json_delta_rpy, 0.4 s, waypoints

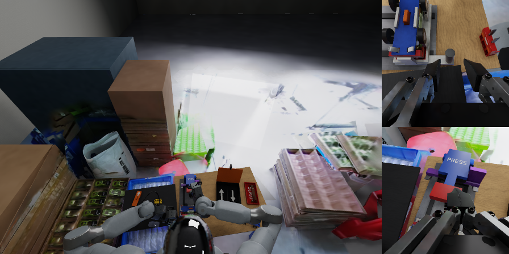R 493 -11 241, 67 20 -71, 28 -96 0, 0. L 310 91 128, 1 -62 -79, -100 -3 1, 39. Camera -68 -8 1436, 71 1 -71, 1 -100 0

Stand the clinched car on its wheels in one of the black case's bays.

{"right": {"position": {"x": 1.9, "y": -38.5, "z": 15.1}, "rotation": {"roll": 0.2, "pitch": -0.4, "yaw": 0.0}}, "left": {"position": {"x": 65.4, "y": -36.1, "z": 49.9}, "rotation": {"roll": 5.6, "pitch": -0.7, "yaw": -0.2}, "grip": 0.62}}
